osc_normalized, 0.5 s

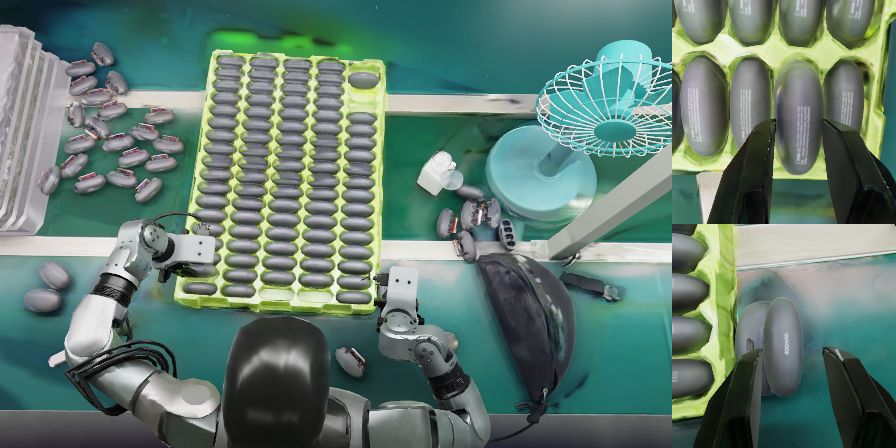R 240 -167 61, 61 -11 -79, -12 -99 5, 31. L 275 226 56, -4 -33 -94, -100 0 4, 24. Camera 13 -45 1083, 33 0 -94, 5 -100 1

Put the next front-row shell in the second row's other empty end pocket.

[0.000, 0.000, 0.000, 0.000, 0.000, 0.000, 0.22, 0.000, -0.027, -0.027, 0.149, 0.005, -0.001, 1.00]
